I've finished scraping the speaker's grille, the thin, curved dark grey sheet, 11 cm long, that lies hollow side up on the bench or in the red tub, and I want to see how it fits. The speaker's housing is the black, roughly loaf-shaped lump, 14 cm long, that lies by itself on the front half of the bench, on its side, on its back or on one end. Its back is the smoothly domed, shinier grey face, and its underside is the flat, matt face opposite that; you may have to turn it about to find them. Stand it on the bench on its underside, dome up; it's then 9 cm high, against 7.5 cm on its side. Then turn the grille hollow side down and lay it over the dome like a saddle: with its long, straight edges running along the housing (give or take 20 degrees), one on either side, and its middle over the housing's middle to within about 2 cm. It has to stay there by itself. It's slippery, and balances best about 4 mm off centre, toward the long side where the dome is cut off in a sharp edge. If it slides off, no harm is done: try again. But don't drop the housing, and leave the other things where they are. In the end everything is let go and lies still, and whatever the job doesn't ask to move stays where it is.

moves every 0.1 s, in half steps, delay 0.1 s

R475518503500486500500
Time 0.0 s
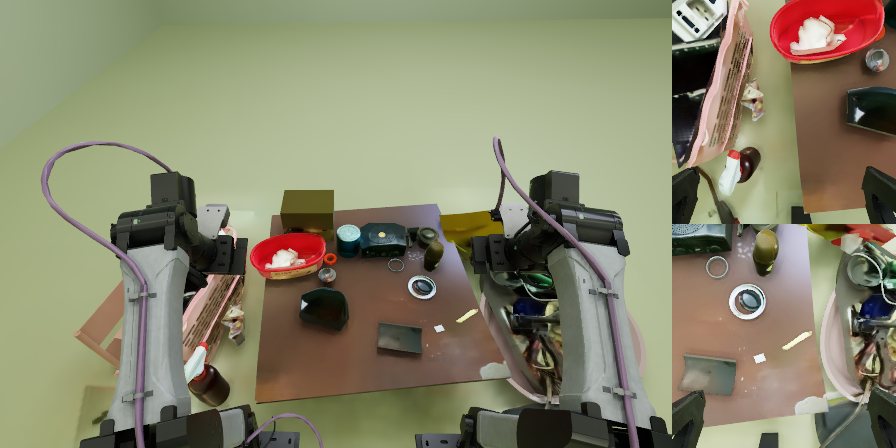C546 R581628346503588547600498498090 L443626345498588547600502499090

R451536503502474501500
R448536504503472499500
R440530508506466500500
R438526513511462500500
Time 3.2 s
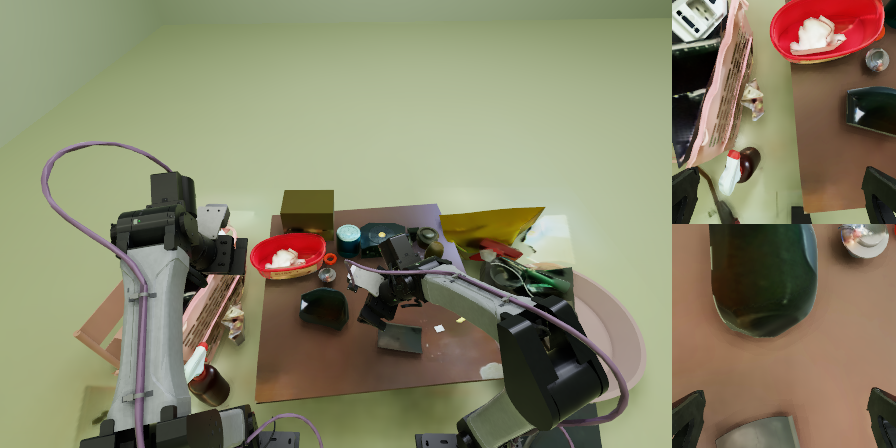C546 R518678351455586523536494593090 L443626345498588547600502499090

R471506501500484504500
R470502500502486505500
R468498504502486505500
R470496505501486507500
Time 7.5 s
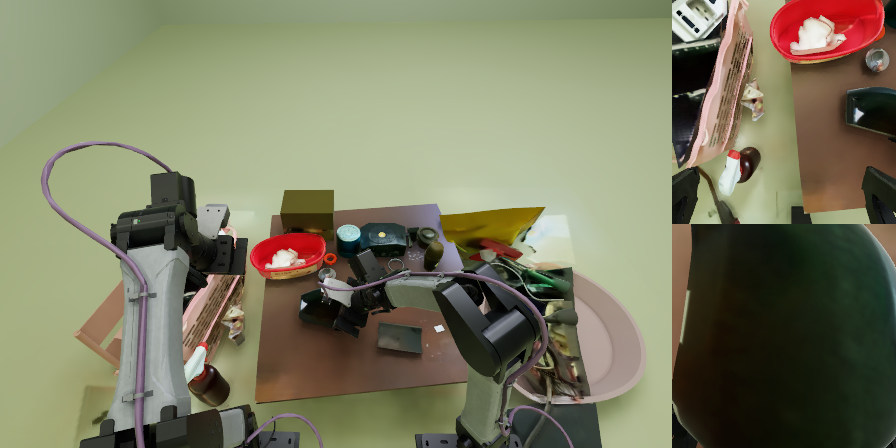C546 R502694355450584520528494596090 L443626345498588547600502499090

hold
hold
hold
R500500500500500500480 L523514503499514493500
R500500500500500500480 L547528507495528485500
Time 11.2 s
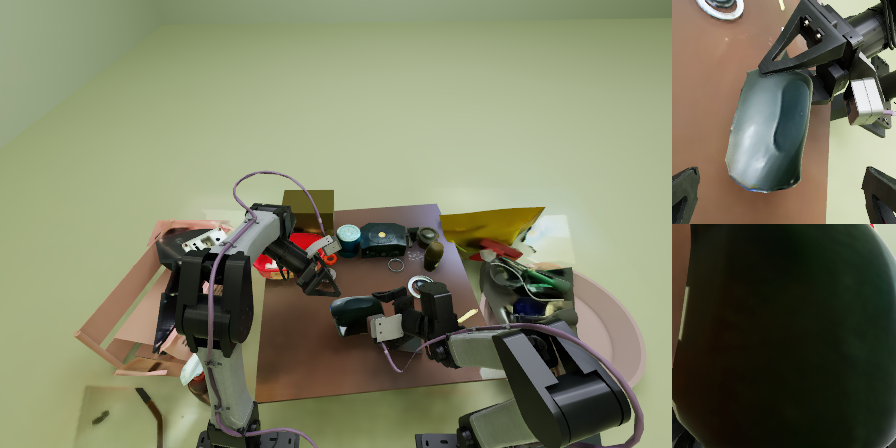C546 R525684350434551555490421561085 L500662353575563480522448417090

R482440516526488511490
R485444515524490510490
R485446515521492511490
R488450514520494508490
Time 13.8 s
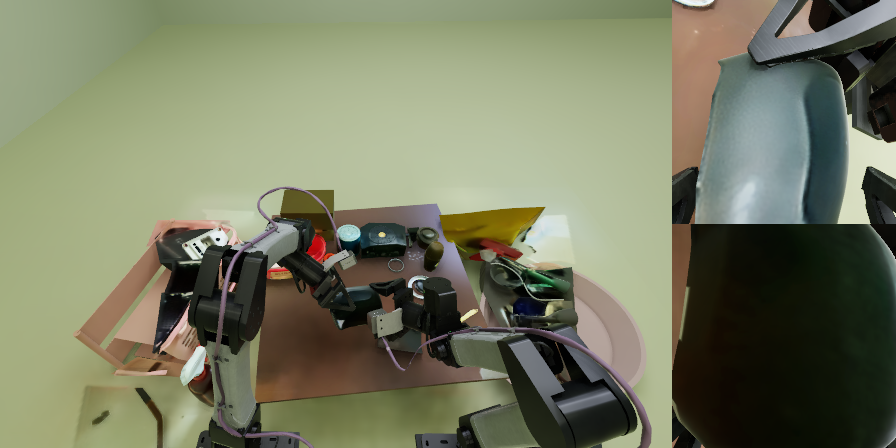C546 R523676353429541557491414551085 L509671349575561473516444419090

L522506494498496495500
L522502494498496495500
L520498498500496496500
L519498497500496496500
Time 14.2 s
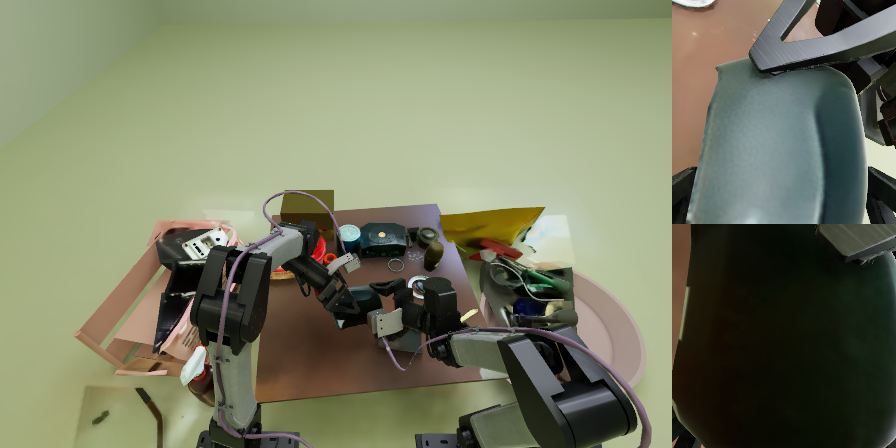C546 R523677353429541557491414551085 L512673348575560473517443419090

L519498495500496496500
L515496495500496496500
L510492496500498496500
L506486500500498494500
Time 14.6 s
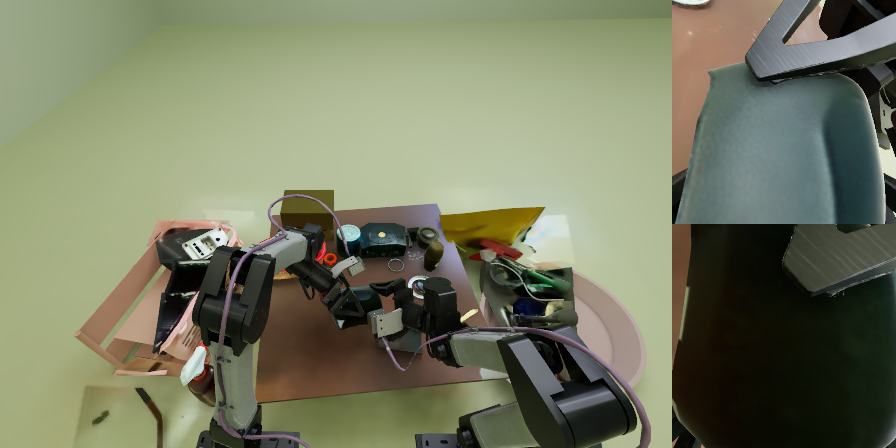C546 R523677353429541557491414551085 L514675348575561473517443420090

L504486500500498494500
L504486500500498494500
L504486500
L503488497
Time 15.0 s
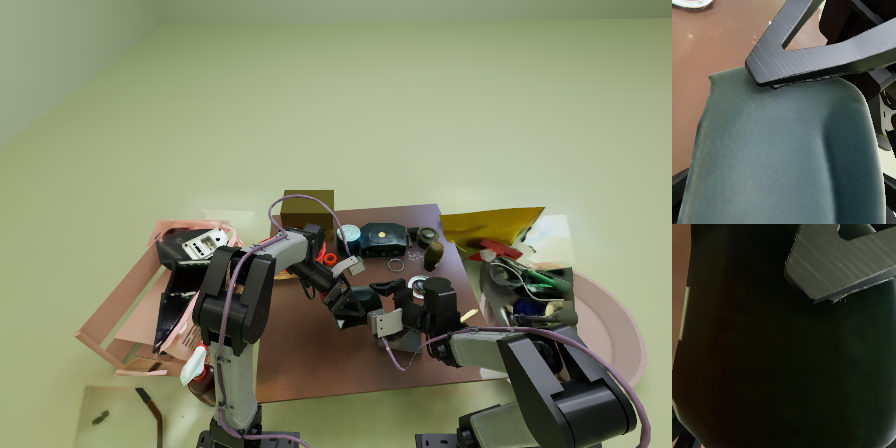C546 R523677353429541557491414551085 L514675348576560473517443420090

L502488496
L501490498
L500490500
L499494502
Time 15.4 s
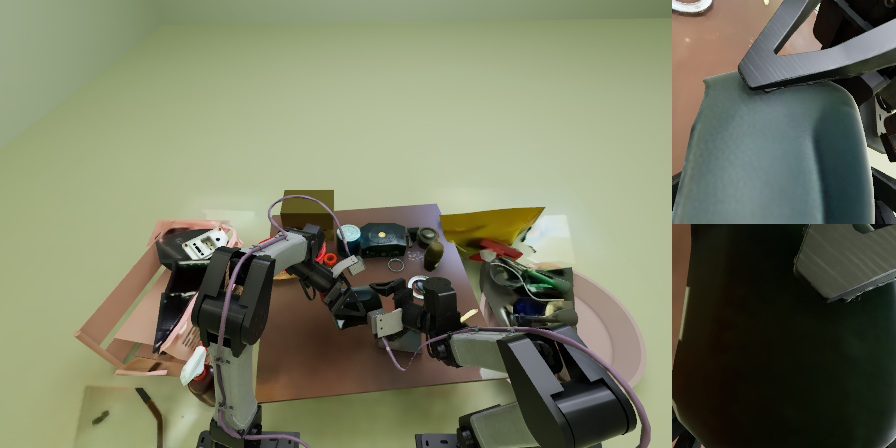C546 R523677353429541557491414551085 L514674348577558474516442420090

hold
hold
hold
L500500500499500502471
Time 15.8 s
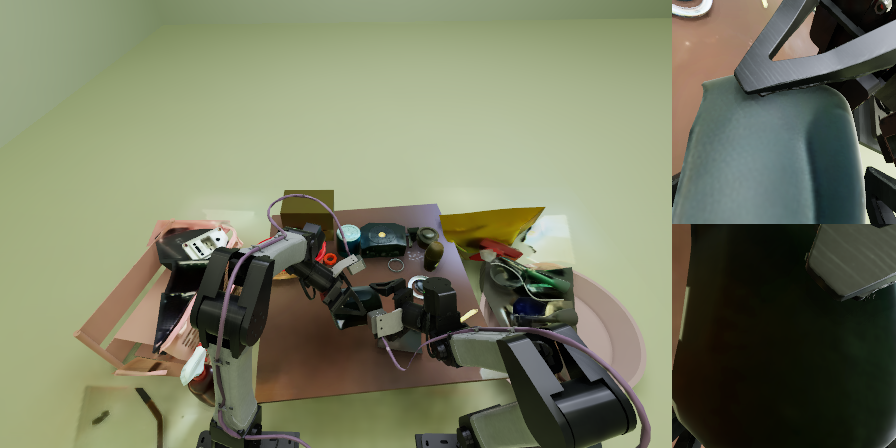C546 R523677353429541557491415551085 L515673348577558474516443420090

L500500500499500502471
L500500500499500502484
L501498498498500499488
L501498498498500499488
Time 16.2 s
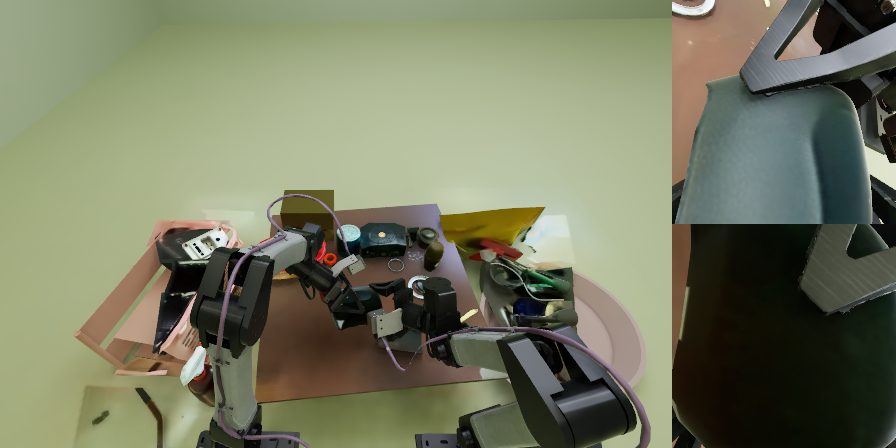C546 R523677353429541557491414551085 L514674348577559474517443420074

L501498498498500499488
R502500501500500500514
R502500501500500500505
R522488483
R543478464
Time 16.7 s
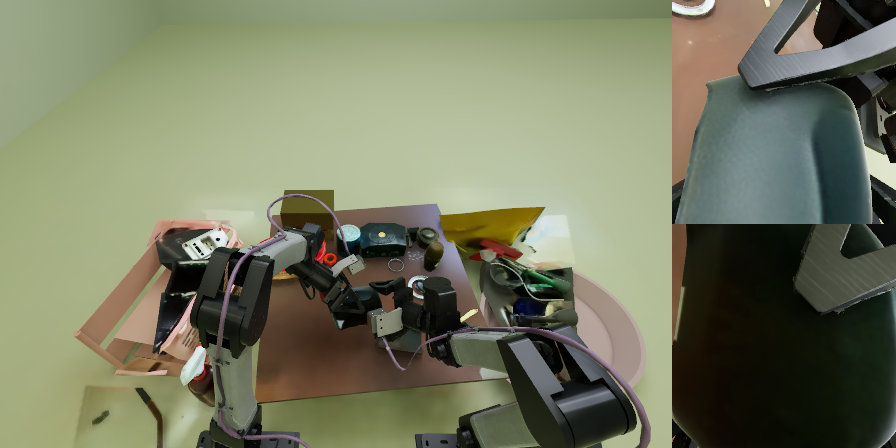C546 R523676353429541557492414551089 L514673348577559474517443420074

R550476458
R555478445 L496506500
R552484437497494497500 L491514501502500510490
R546490437497492497500 L491514501502500510490
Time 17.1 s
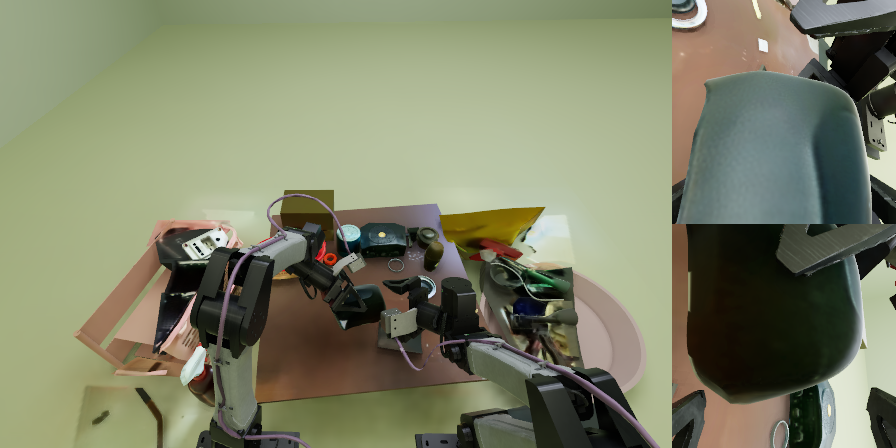C546 R533669349431539561494413549089 L515672348579556473515441420074

R545494430493490497500 L481518503513500510490
R545514419482488497500 L478512506523500503490
R542520420477488497500 L477508508527500498490
R517522433480486500500 L475502518540502497490
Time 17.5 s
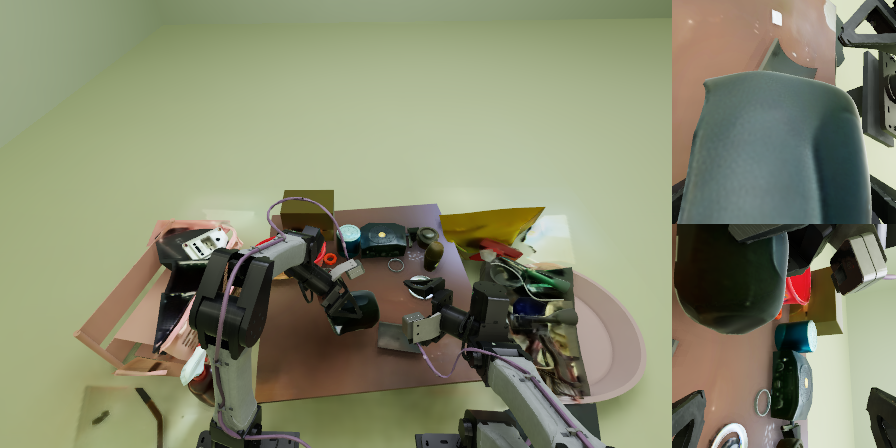C546 R543661344433536565494410543089 L511677346572564475520445419074

R494532448480484502500 L471502529550502495490
R484536456480486502500 L465508531555504497490
R486532466482490501500 L465510533558504496490
R489526474486492503500 L468508536558506496490
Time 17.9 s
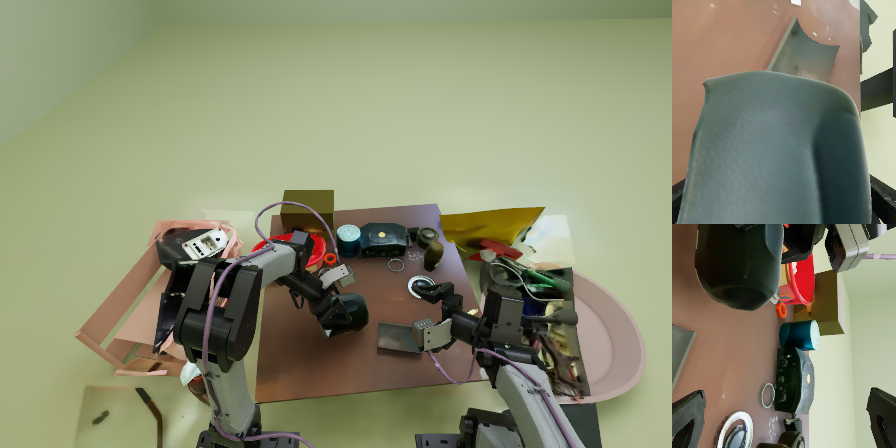C546 R544662340431538562492411545089 L504681346570570486522461411074

R490524476488492504500 L474504537555506497490
R491520479490494502500 L482498538552506496490
R494518484490496502500 L492492534542506494490
R496514490493498501500 L496490531537506494490
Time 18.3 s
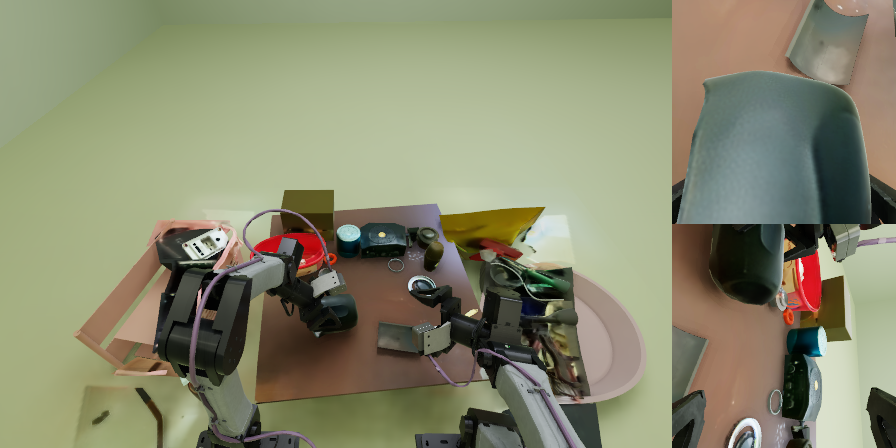C546 R543663338429539559491412547089 L499684347567574498522478405074

R499512493 L496490531534504492490
R500510496 L495490528534504492490
R501508498 L493490527534504492490
R501506498 L493488527535504493490
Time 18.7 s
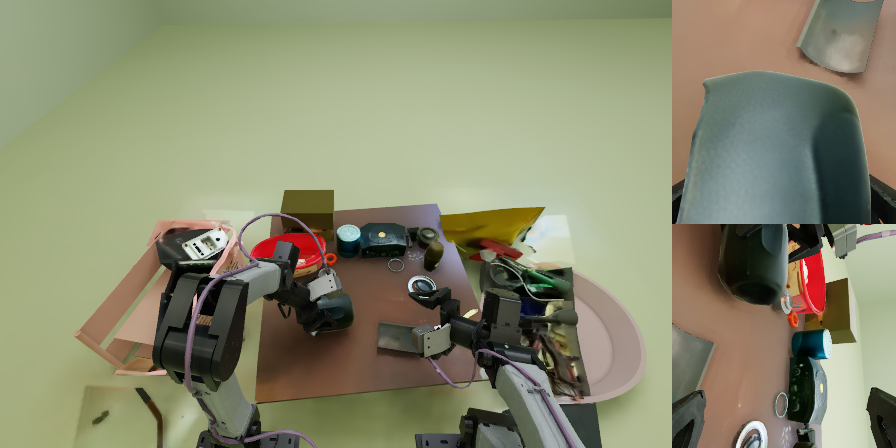C546 R543664337429540558491413549089 L497686348566575504522485403074

L497486529534504492490
L501484529527504492490
L506480528524506490490
L509480525521504491490
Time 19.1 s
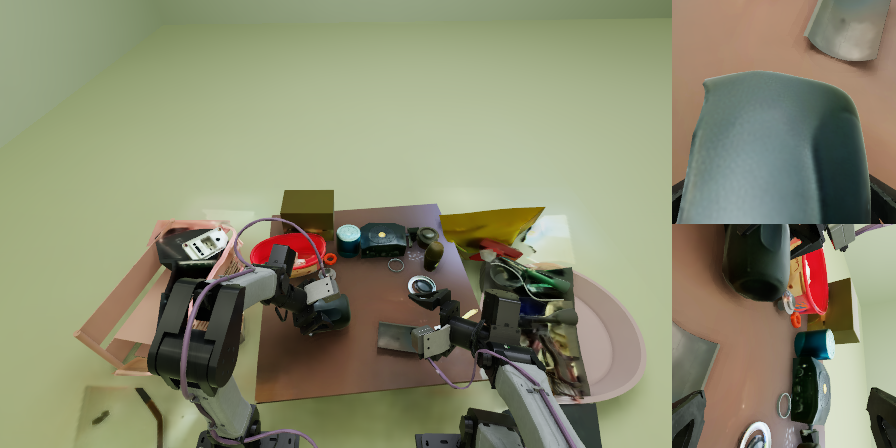C546 R543665337429540557491414550089 L495686349566575508521492403074

L508480523519504491490
L510480524517504490490
L509480521517504490490
L509482519515504491490
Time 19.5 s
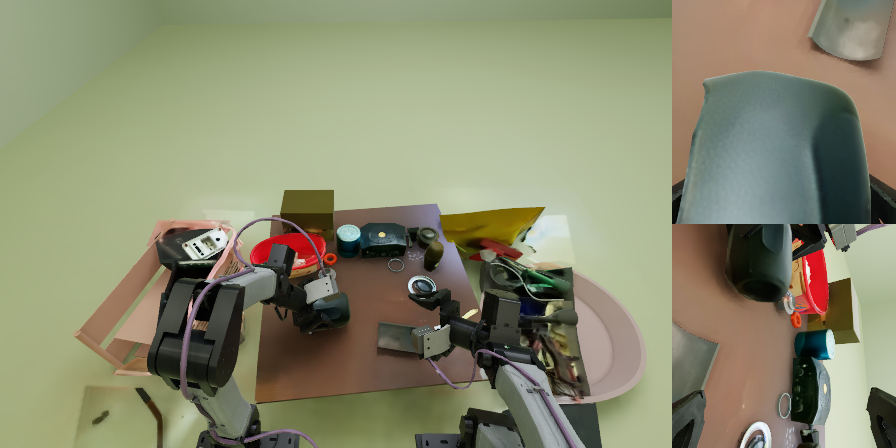C546 R543665337429540557491414550089 L495686350566575510521495402074

L510484513512504492490
L510488506506502492490
L508492501502502494490
L504496500
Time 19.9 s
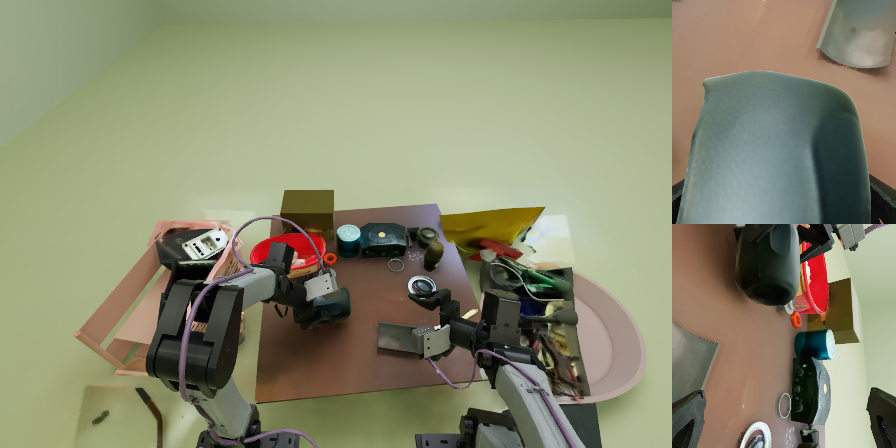C546 R543665337429540557491414550089 L496684352568572513519499402074

hold
hold
hold
hold
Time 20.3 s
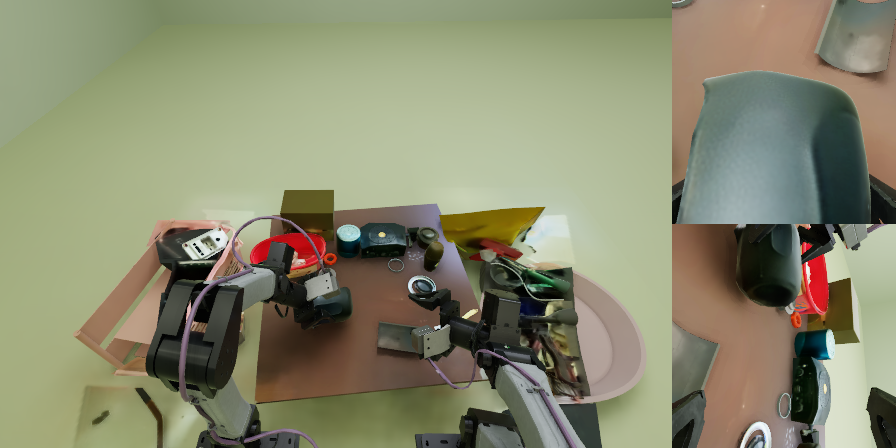C546 R543665337429540557491414550089 L496684352569571513519499402074

L500512500
L500520500
L500526500498500504490
L499526497
L500530500
L498536499496500505490
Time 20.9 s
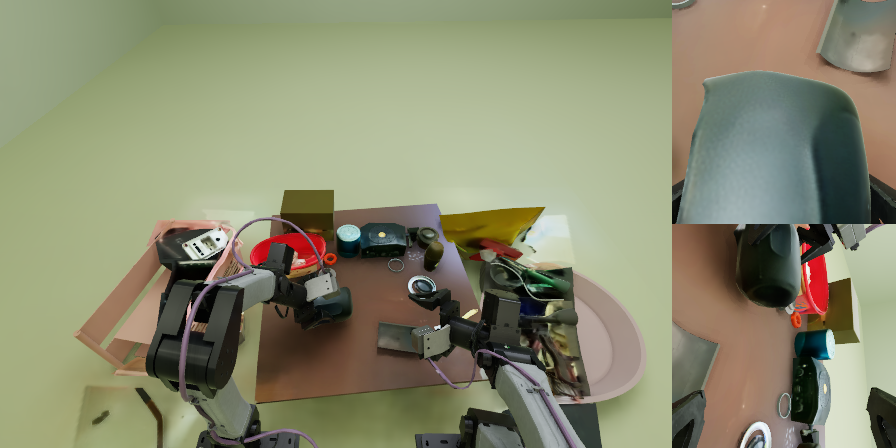C546 R543665337429540557491414550089 L496685352569571514519501402073

L498540499495500507490
L496542498497500507490
L496538498497498507490
L496532498497498507490
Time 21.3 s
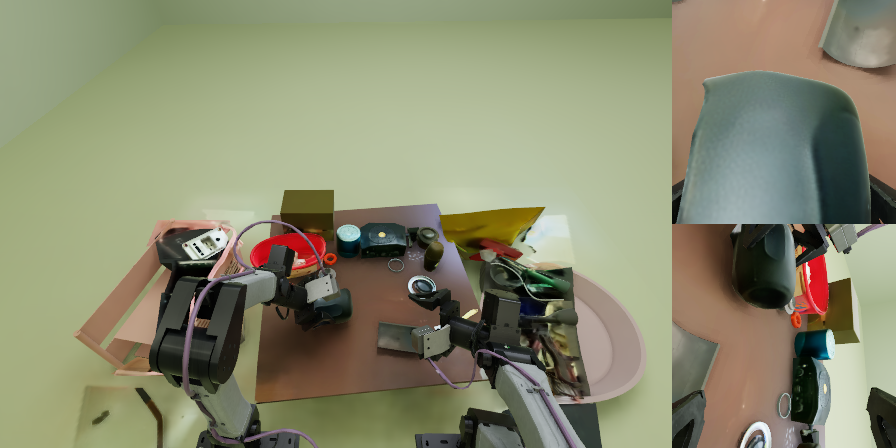C546 R543665337429540557491414550089 L496687352569571514519500402073

L496528500497498507490
L496526500497498507490
L496526498495498507490
L496526498495498507490
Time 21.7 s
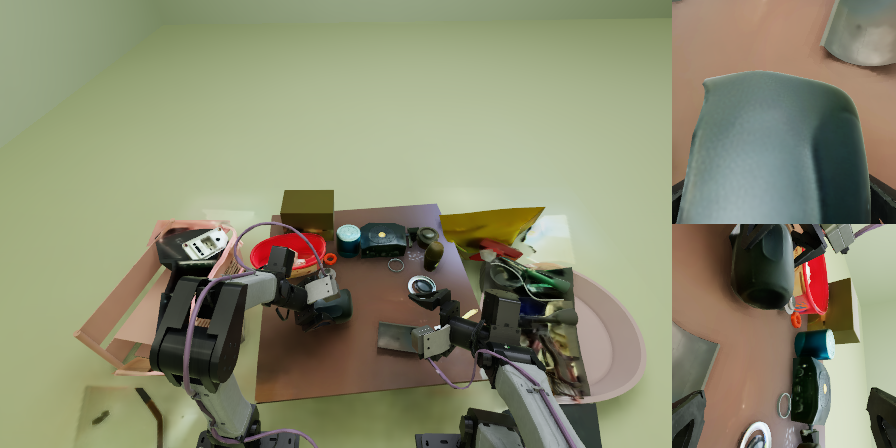C546 R543665337429540557491414550089 L497688353569571514519501402073

L494524498495498507490
L494518498495498507490
L493518497495498507490
L493514497495498507490
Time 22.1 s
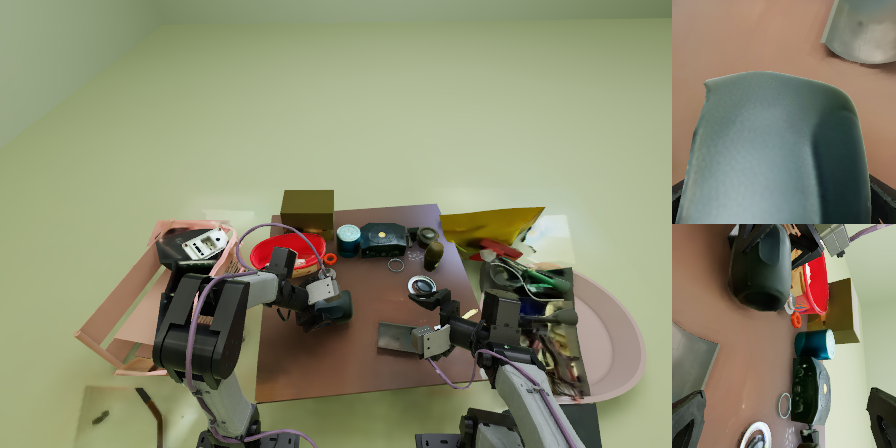C546 R543665337429540557491414550089 L497689353569571514519501402074

L491512496495498507490
L491512496498498506490
L491512496498498506490
L493510495496500505490
L493510495496500505490
L494508493
L493508495
L495508496
L495508496
L497508497
L495508496
L495508496
L494508498
L495508496
L495508496
L495508496
L495508496
R510490506490514504500 L497508497498500504517
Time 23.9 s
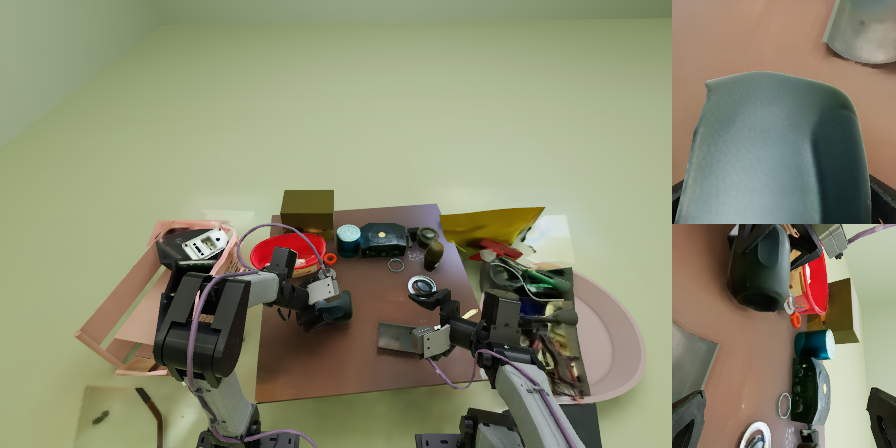C546 R543665337429540557491414549089 L497689353569571514519500402074

R521478511479526509500 L497506497498500504517
R530472517473534513500 L477482493499500502512
R535464521471540512500 L466440494505502493500
R532472518474536511500 L467424497506502490500
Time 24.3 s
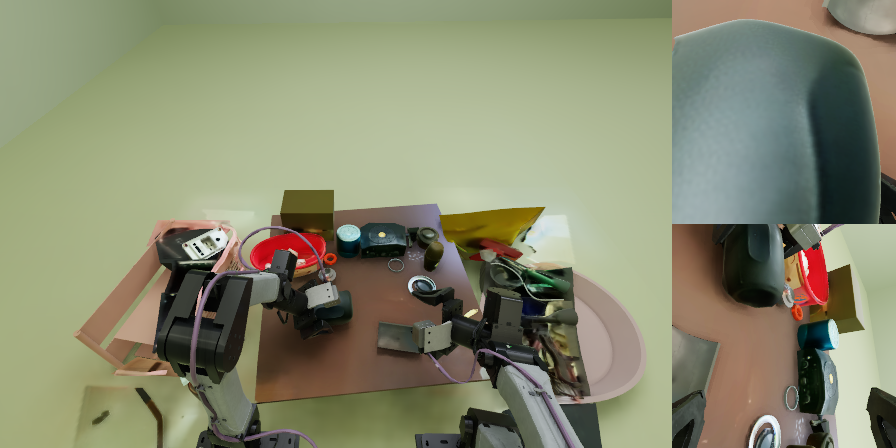C546 R544662338432542560499418557089 L493694351563577510520497402088

R534474516469538511500 L477404499511504489500
R538472518466542514500 L490396498511508489500
R544464520463546515500 L519402491510512491500
R544464520463550515500 L543410485508516492500
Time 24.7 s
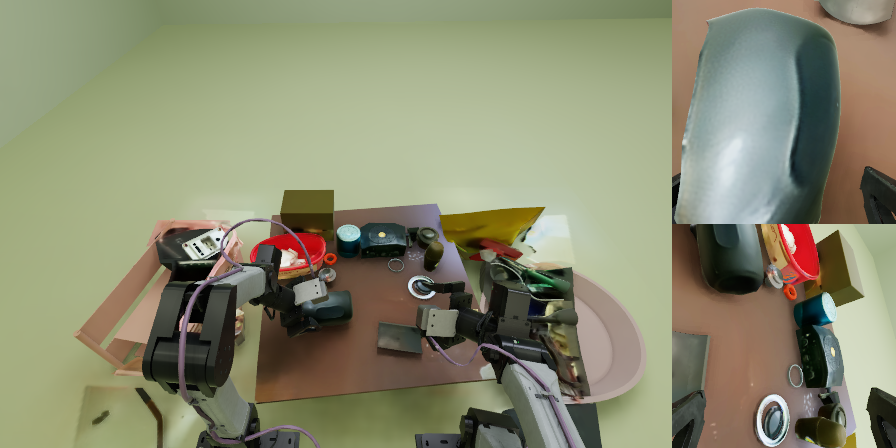C546 R549657341441546566517427566089 L487684349562578510519498402088

R541470515463546515500 L572428483506516496500
R538476512466544514500 L591440484506518496500
R535482510469538513500 L595446485504514495500
R535482510469538511500 L595454490504510495500
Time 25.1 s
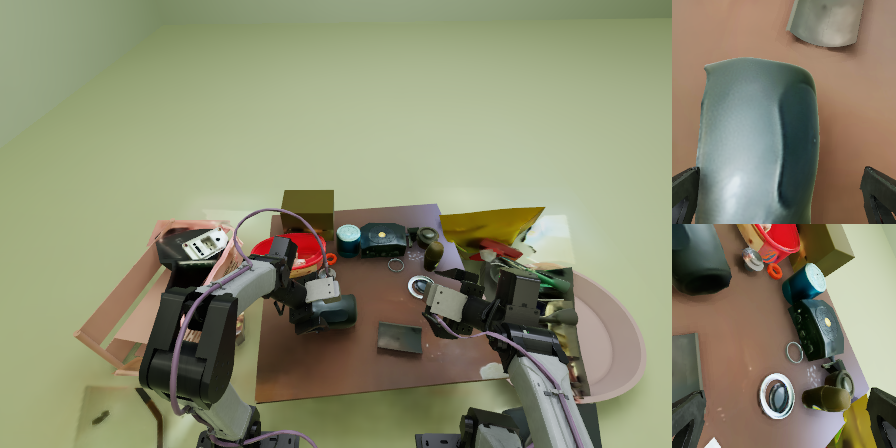C546 R553651343450552570535438571089 L497681345558581504507499400088

R536480513470536509500 L598458493504508495500
R536478513473536508500 L599464496502506494500
R535476510475536509500 L600476499502506496500
R534478508475536509500 L601484503502504496500
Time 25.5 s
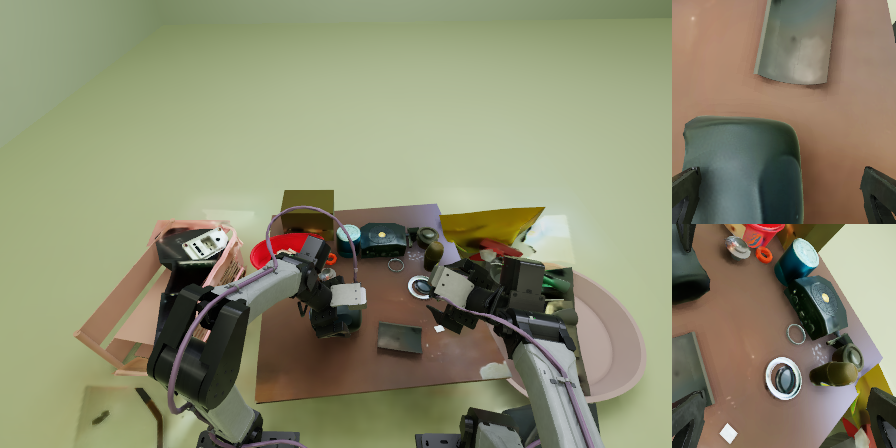C546 R557649346458558569548450572089 L510680342554584499499499400088

R534478508475536509500 L600490500502504496500
R533476509475536509500 L600496499500504496500
R533476509475536509500 L601496501502504494500
R534476508475536509500 L605492507504506491500
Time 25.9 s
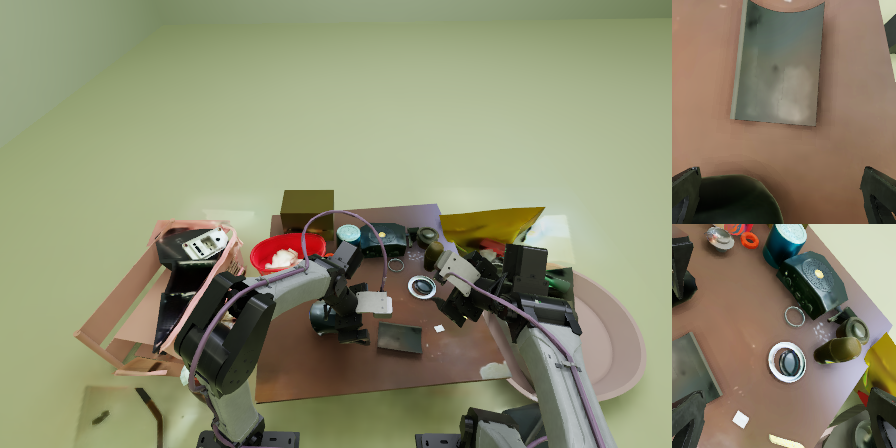C546 R561646348465565568561461569089 L522685338547588493492496400088

R530478506475534509500 L603488508505506489500
R527480503477530508500 L596486510505504489500
R525484502481526505500 L586482508505502487500
R522486500483522504500 L576478506504502486500
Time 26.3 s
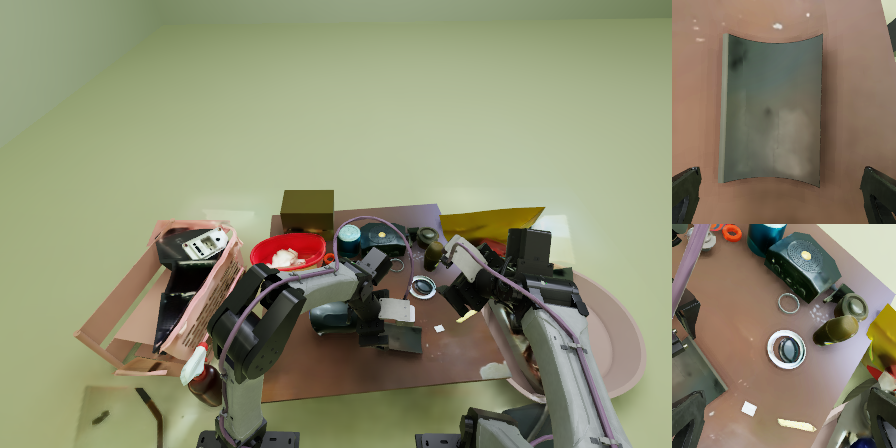C546 R564643349470570565572472564089 L533690337543590491487497401088

R520488500486520503500 L567476506502502486500
R518488499490516502500 L561472510502500486500
R519484501490518502500 L551470508501498483500
R523482503488518502500 L541466506501498483500
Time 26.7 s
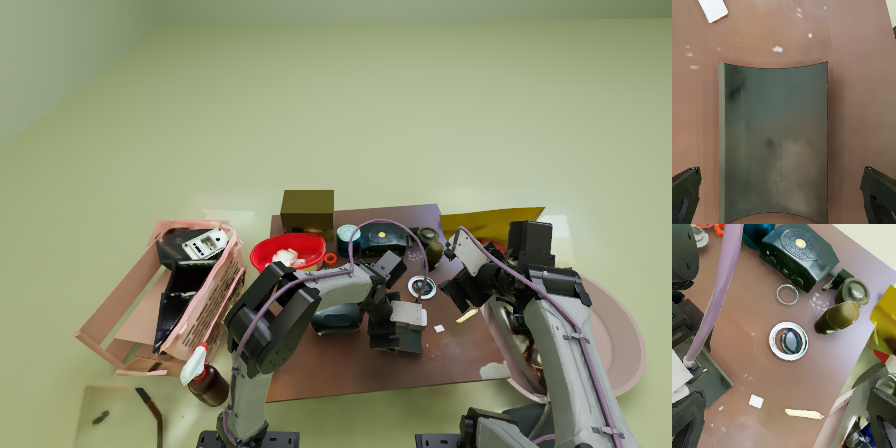C546 R565642349472573562577478560089 L538691337541591491485497401088

R524478506488520502500 L534466506501498483500
R524480506486522503500 L534464508501498483500
R523482503486522503500 L534464506501498483500
R521486502488518502500 L536464506501498483500
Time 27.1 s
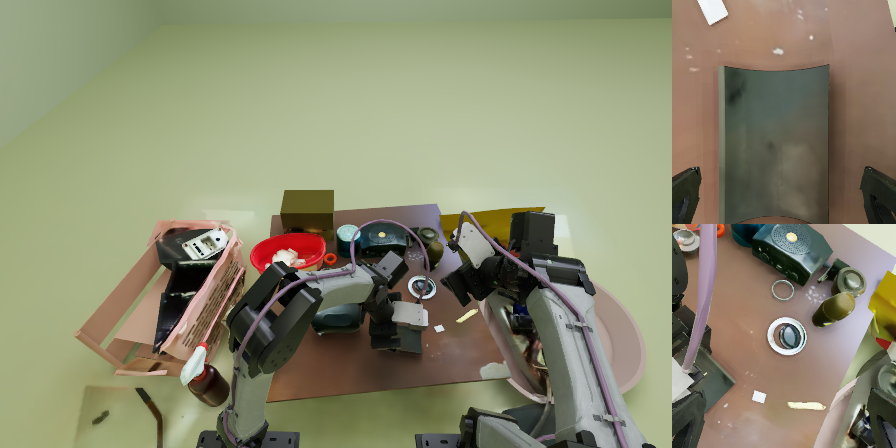C546 R567640351475576560582483555089 L538691337541591491485497401088

R516490498492514499500 L533466505501500483500
R514492497494510498500 L527472503500500485500
R512492496497506497500 L517480501498500488500
R511490500 L509486499499500493500
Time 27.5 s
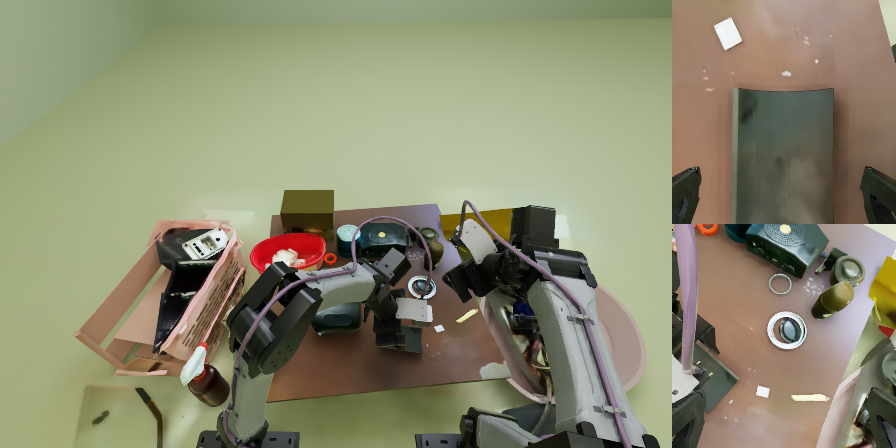C546 R568640351476577559584486552089 L541689338546588492486498401088

R511490500 L504488500
R510492502 L502490501
R506496500 L499492502
L499492502
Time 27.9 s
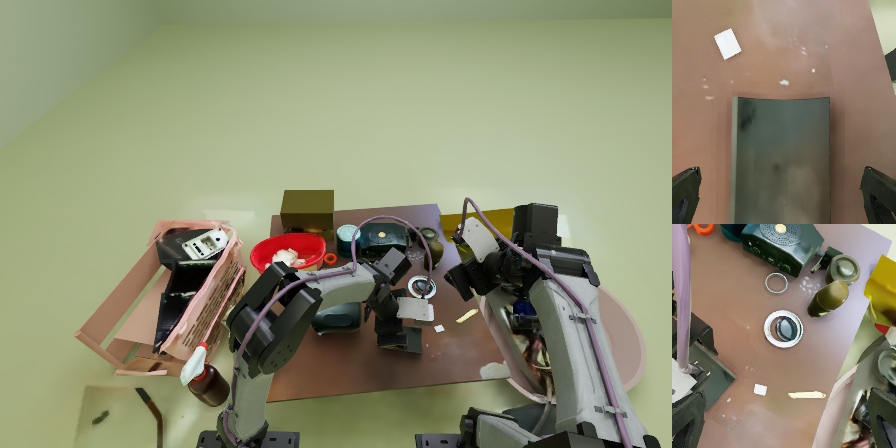C546 R569638351478578559585485551089 L542688338548587491486497401088

L499494502
L499496502
hold
hold
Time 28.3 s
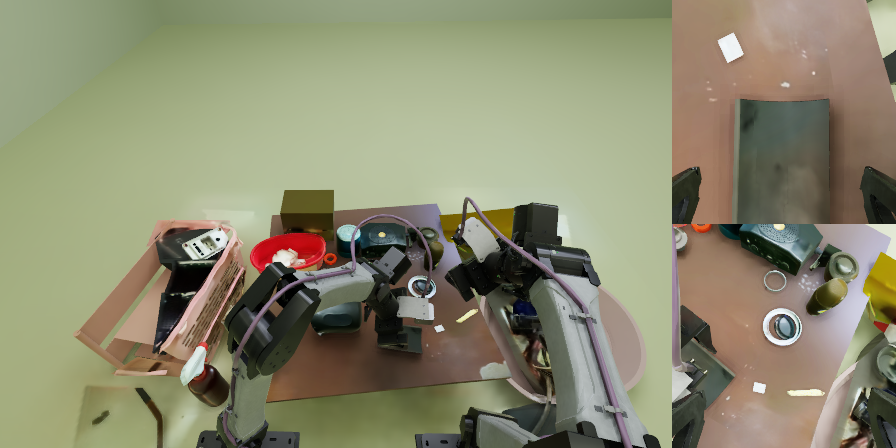C546 R569638351479578559585485551089 L542687338548587491486498401088

hold
L511520500
L520536498
L528548496
L521552496
L514558497
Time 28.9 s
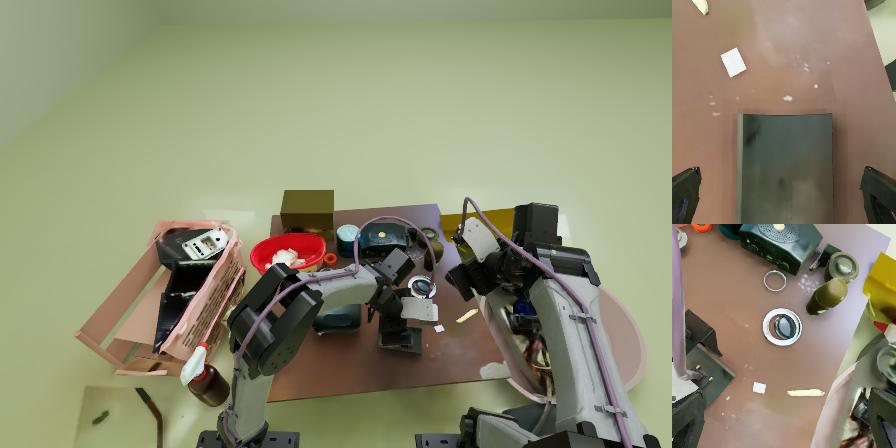C546 R569638351479578559585485551089 L546688337550586492485500401088

L511554500
L512554498
L510552498
L507550499500498506500
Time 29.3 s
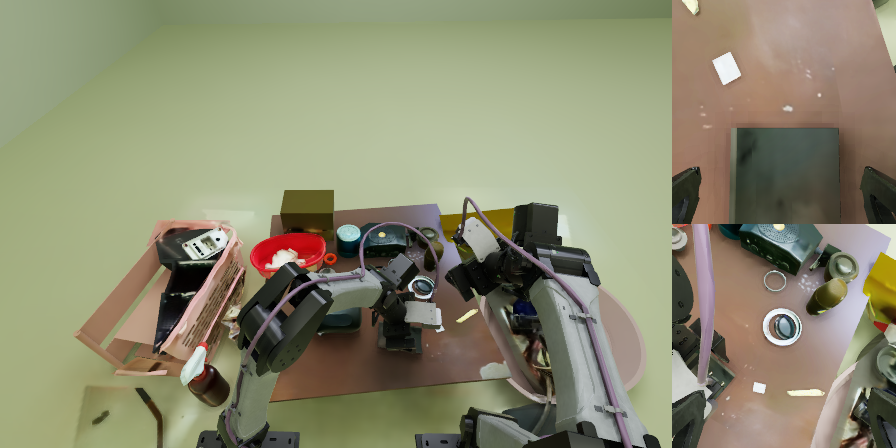C546 R569638351479578559585485551089 L548692337551586492485499401088

L504548500
L504550500500498506500
L503554497497498507500
L500550496497498507500
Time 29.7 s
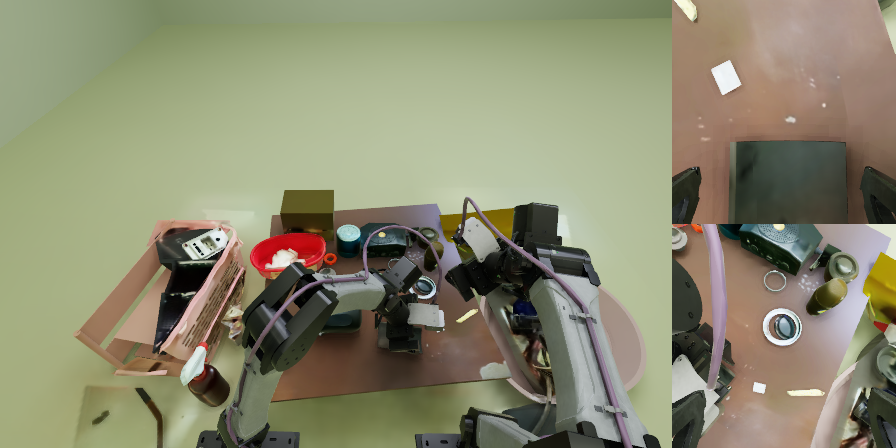C546 R569638351479578559585485551089 L551694337552585492485501401088

L495544496497498507500
L493538497499498508500
L491538496496498509500
L489538495496498509500
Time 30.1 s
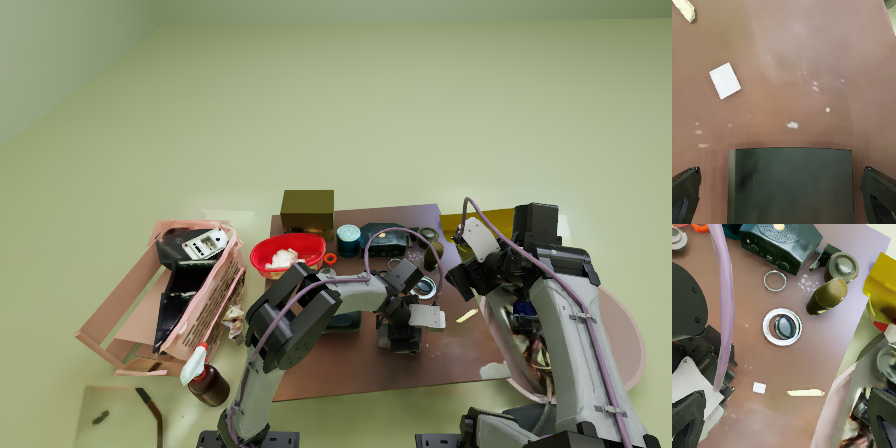C546 R569638351479578559585485551089 L551694337552585493485501401088

L489538495496498509500
L491534496497500507500
L493524495500500506500
L495512496
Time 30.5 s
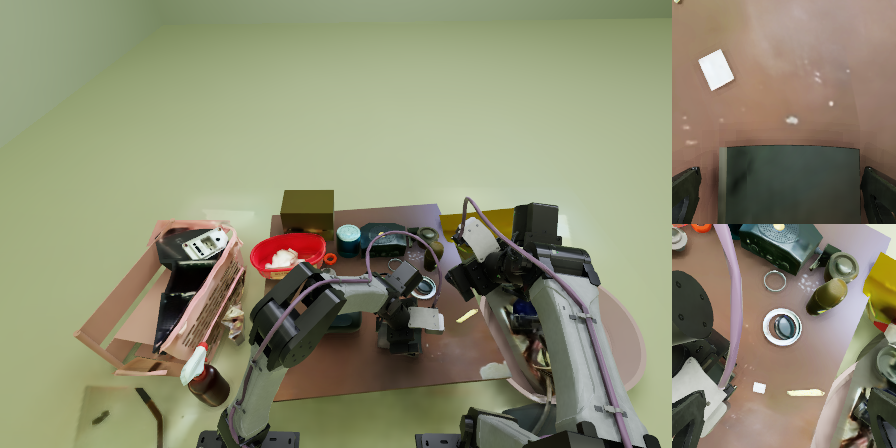C546 R569638351479578559585485551089 L550699337550586492485499401088

L497506497
L494504498
L494504498
L494502498
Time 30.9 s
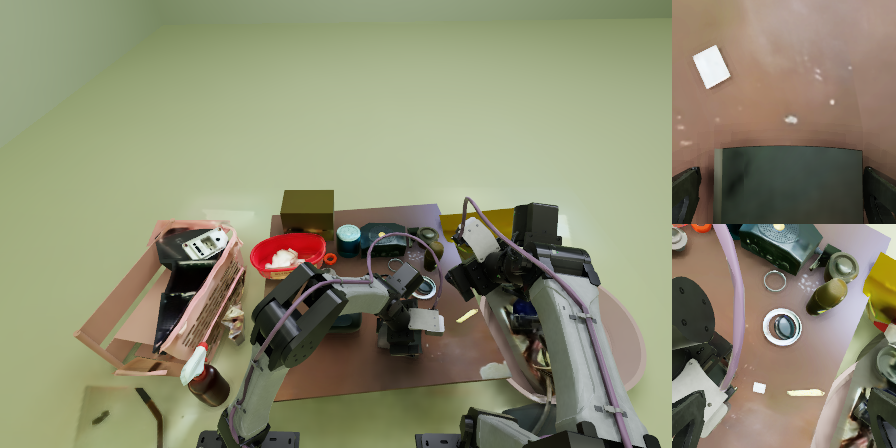C546 R569638351479578559585485551089 L550699337549587492485499401088

hold
hold
hold
R490490513514494504500 L500498500500500500474
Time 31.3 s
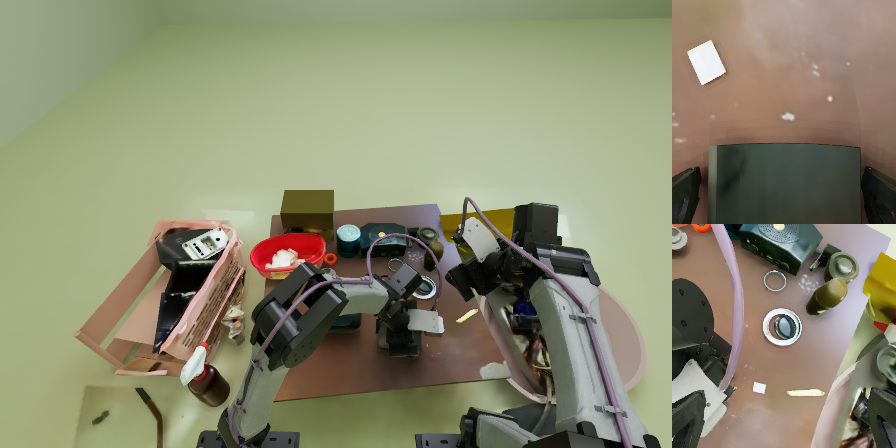C546 R569638351479578559585485551089 L550699337549587492485499401088

R481482525527486507500 L500498500500500500474
R474476532540478508500 L500498500500500500486
R468476530546474510500 L500498500500500500495
R467470527548472509500 L500498500500500500495
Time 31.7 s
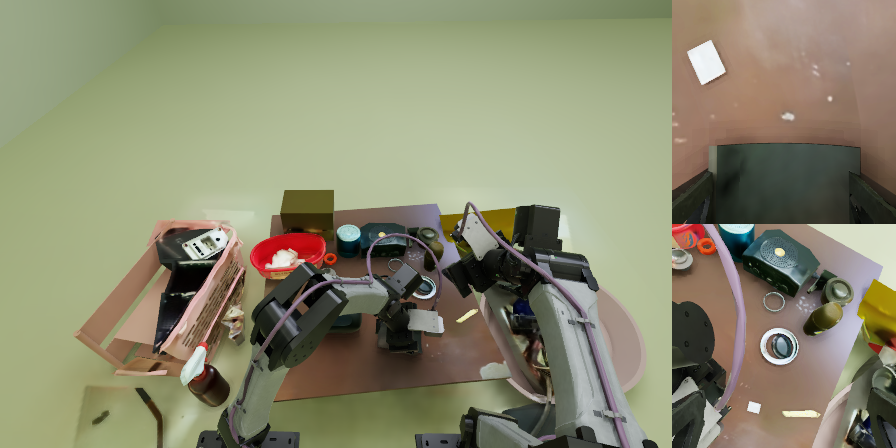C546 R566636354472568567582480554089 L550699337549587492485499401068

R465464527551470508500 L500498500500500500495
R465458522552470504500 L499474502496498500505
R465458516551468502500 L498448504492494499500
R464462509552468500500 L498432506481488499500
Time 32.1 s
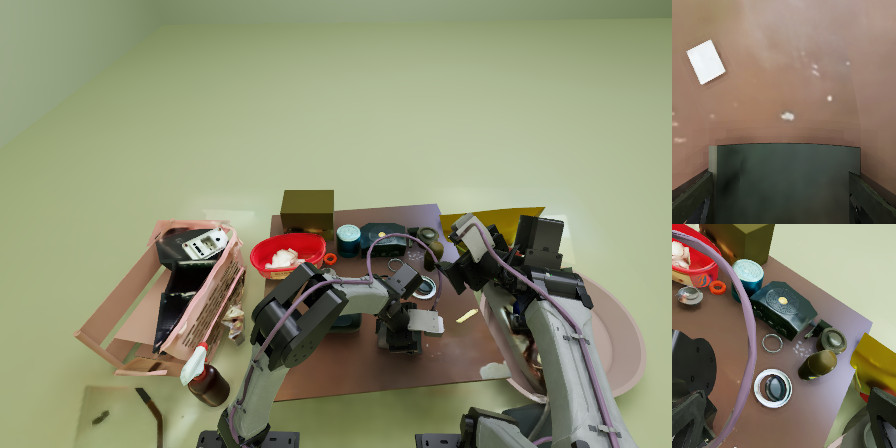C546 R562631358460550577575470559089 L549699336547588491485497401068

R466468503552468500500 L504416510476482494500
R466478494551468497500 L506412518467474491500
R466482488551468497500 L503416514460470492500
R465488481552468494500 L501422509456468492500
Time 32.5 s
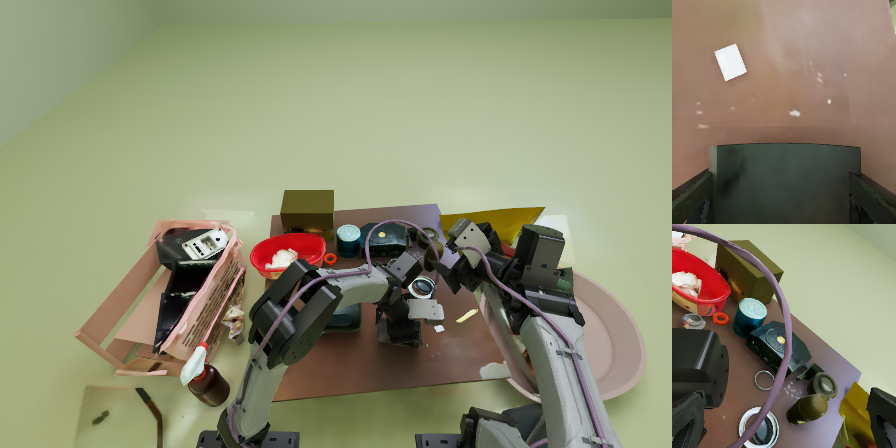C546 R557629358449532579566456561089 L549691340549586486496486401068

R463494474553466492500 L500430504451468493500
R464500466552466489500 L499438502448468494500
R465502459552468489500 L499444502446468495500
R464506452553468487500 L499450502446466495500
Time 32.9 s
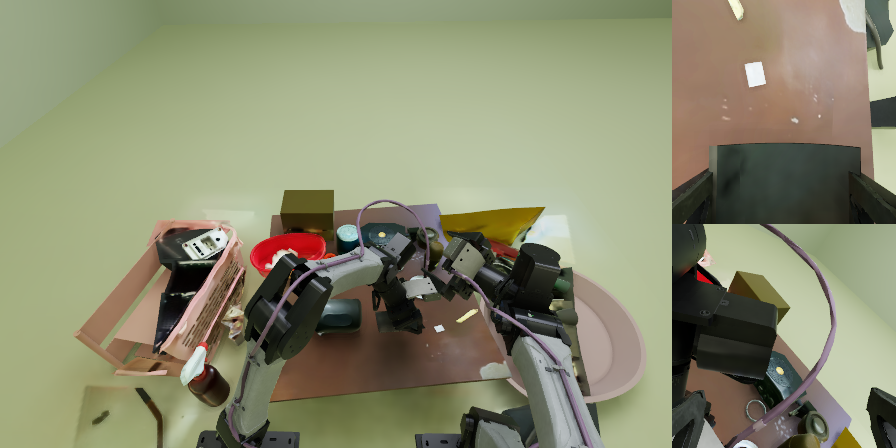C546 R552631353437516576556441559089 L549681343555581479512467406068

R462510445554468486500 L499456502443466496500
R463514439552468485500 L499456502443466496500
R464518435551468482500 L502452505444468494500
R474510452538478488500 L502450505444468494500
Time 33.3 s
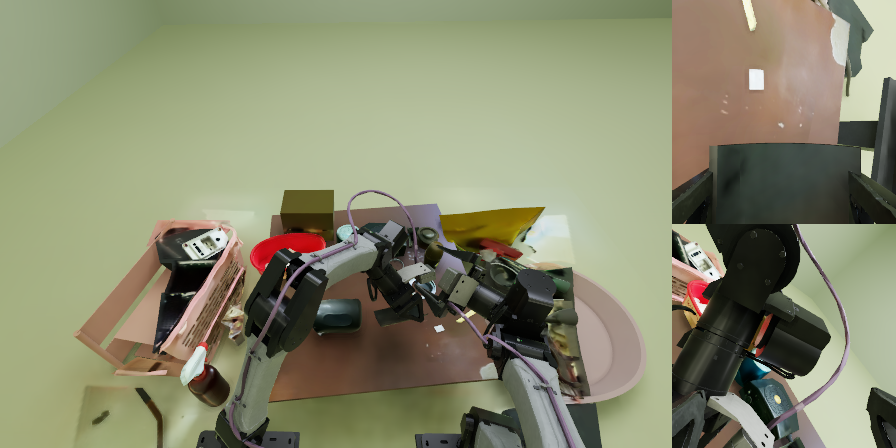C546 R546634345426504567543426551089 L548676345560575471527447419068

R486502470525488491500 L502448505444468494500
R495498487515494495500 L502448505444466494500
R499504493507498499500 L502448505444466494500
R500512496 L501448507444466494500
